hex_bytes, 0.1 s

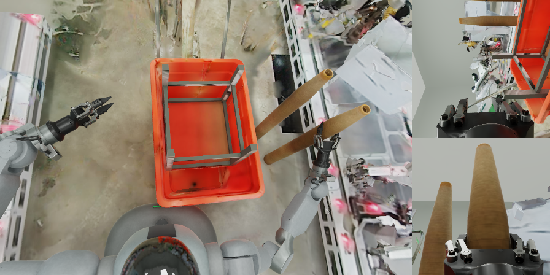R 679 885 367, 0 -53 85, 100 0 0, 67. L -191 787 352, 80 0 60, 0 100 0, 43. Camera 1533, 16 94 29, 99 -17 0

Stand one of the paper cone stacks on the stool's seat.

8577F882C800800800BB18008008008008008008D4
